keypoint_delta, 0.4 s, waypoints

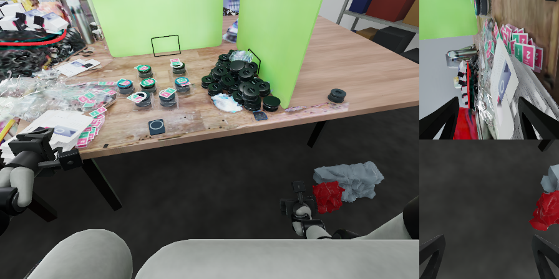R 353 805 426, 12 65 75, 98 -18 0, 90. L -425 402 392, -7 23 97, -3 97 -23, 59. Base. Camera 491, 0 72 70, 100 0 0

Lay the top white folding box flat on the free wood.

R500500500505499500496500500 L501516493497500501512492501
